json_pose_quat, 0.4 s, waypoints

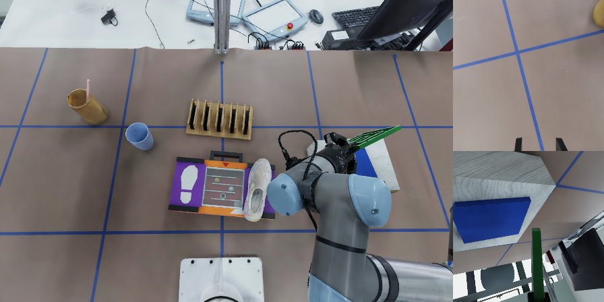R 409 -360 253, 48 -77 -42, 87 39 29, 13. L 437 797 240, 8 -4 -100, -26 -97 2, 42. Camera 191 -3 820, 35 -2 -94, -2 -100 2
{"right": {"position": [0.409, -0.360, 0.253], "rotation": [0.508, 0.522, 0.661, -0.181], "gripper": 0.013}, "left": {"position": [0.437, 0.797, 0.240], "rotation": [0.014, 0.991, -0.130, 0.040], "gripper": 0.042}}

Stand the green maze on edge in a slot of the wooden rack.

{"right": {"position": [0.428, -0.347, 0.263], "rotation": [0.497, 0.585, 0.626, -0.135], "gripper": 0.000}}
